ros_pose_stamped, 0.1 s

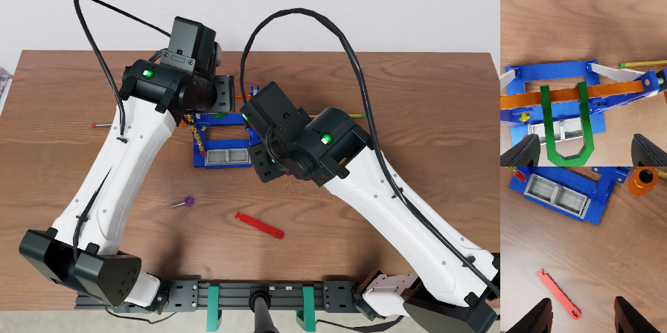R 276 -11 257, 32 16 -93, 45 -89 0, 41. L 407 96 265, 48 -24 -84, -7 -97 24, 60. Camera 60 34 796, 34 -1 -94, 0 -100 1
right_pose: {position: {x: 0.2755, y: -0.0114, z: 0.2569}, orientation: {x: -0.957, y: -0.226, z: -0.178, w: 0.042}}
right_gripper: {position: 0.0407}
left_pose: {position: {x: 0.4069, y: 0.0964, z: 0.2646}, orientation: {x: 0.960, y: -0.005, z: 0.252, w: 0.124}}
left_gripper: {position: 0.0598}

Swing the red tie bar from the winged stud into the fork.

right_pose: {position: {x: 0.2577, y: -0.0247, z: 0.2132}, orientation: {x: -0.950, y: -0.290, z: -0.117, w: -0.012}}
right_gripper: {position: 0.0417}
left_gripper: {position: 0.0603}
